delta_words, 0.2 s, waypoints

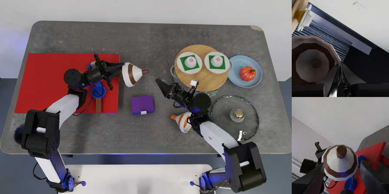R 76 736 376, -79 -8 61, 29 82 49, 50. L -72 720 433, 93 -16 32, -30 -83 47, 3. Camera 993, 3 92 38, 100 -3 0

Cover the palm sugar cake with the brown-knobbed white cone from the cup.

R left 1 up 1 near 2 tipaway 0 L right 5 away 4 cw 2 tipright 1 close 3
